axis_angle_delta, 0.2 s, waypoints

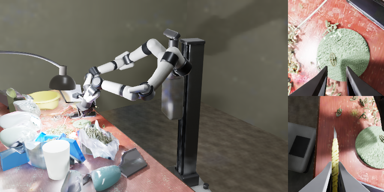R 518 -110 92, -17 67 -73, 97 25 0, 10. L 608 -3 68, 25 -38 -89, -84 -53 -1, 27. Base. Camera 778 1750 824, -29 -89 -34, -95 30 0

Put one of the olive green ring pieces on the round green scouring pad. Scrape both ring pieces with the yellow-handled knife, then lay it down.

right position: 0.0 0.0 0.0; rotation: -0.03 -1.00 0.05 0.2; gripper: 0.0
left position: -1.0 1.4 0.6; rotation: 0.09 0.04 -1.00 9.9; gripper: 2.9
